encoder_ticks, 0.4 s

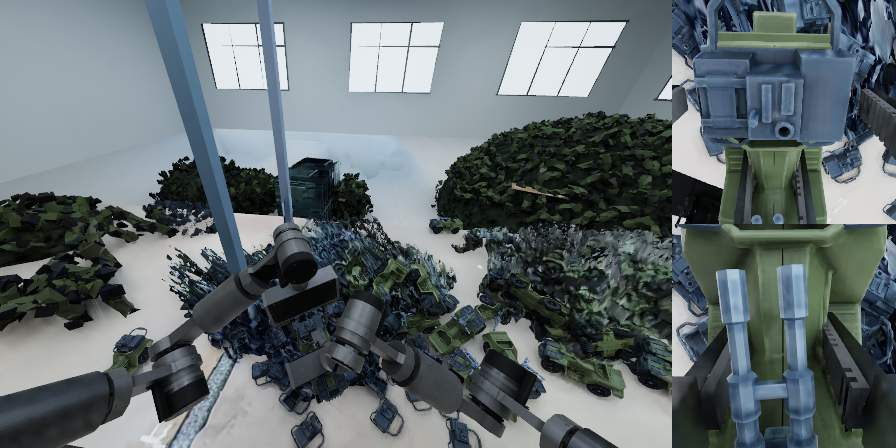R joints 149 -108 -144 -85 22 109 41, 447 31 200, 46 16 -87, 42 -91 6, 31. L joints -133 -111 144 -87 -24 119 -93, 500 60 246, 10 -7 -99, 41 -91 11, 81. Torso joints 644. Base. Camera 137 1 787, 85 -1 -53, 0 -100 1
3748,820,411,1080,2295,3284,2512,31,531,786,3684,1061,1771,3404,992,81,644,0,0,2048

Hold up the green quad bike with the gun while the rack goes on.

3748,820,411,1080,2295,3284,2512,0,539,785,3688,1062,1779,3393,992,92,644,0,0,2048
